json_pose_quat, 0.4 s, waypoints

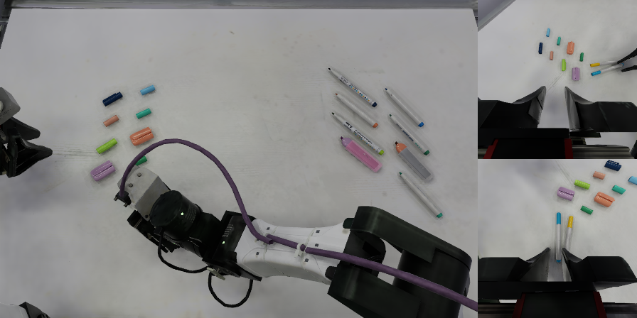R 223 159 38, 43 69 -58, 85 -53 -1, 22. L 347 369 103, 55 -67 -50, -77 -64 1, 46. Camera 4 1 802, 41 1 -91, 1 -100 -1
{"right": {"position": [0.223, 0.159, 0.038], "rotation": [0.225, -0.778, -0.427, -0.402], "gripper": 0.022}, "left": {"position": [0.347, 0.369, 0.103], "rotation": [0.217, 0.784, -0.367, 0.452], "gripper": 0.046}}

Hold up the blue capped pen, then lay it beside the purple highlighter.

{"right": {"position": [0.226, 0.159, 0.016], "rotation": [0.214, -0.784, -0.437, -0.385], "gripper": 0.021}, "left": {"position": [0.347, 0.369, 0.104], "rotation": [0.218, 0.783, -0.367, 0.453]}}
